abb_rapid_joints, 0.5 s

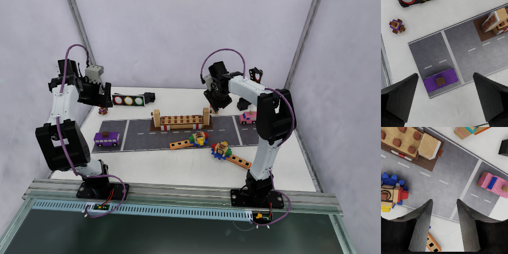R joints 26 91 78 -41 8 -12, 365 -158 164, 58 14 -80, 51 -83 23, 38. L joints 21 62 65 -47 27 24, 289 348 238, 76 -20 -62, -26 -97 0, 87. Camera -459 -83 819, 72 5 -69, 6 -100 -1
T_ROB_R: MoveAbsJ [26.3,91.3,78.2,-40.8,7.8,-11.9], vmax, fine, tool0;
T_ROB_R: g_MoveTo 38.5;
T_ROB_L: MoveAbsJ [20.9,62.5,65.5,-47.0,27.2,24.3], vmax, fine, tool0;
T_ROB_L: g_MoveTo 87.3;

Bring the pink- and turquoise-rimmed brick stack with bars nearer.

T_ROB_R: MoveAbsJ [23.4,95.9,71.7,-9.8,16.8,1.2], vmax, fine, tool0;
T_ROB_R: g_MoveTo 38.0;
T_ROB_L: g_MoveTo 87.1;
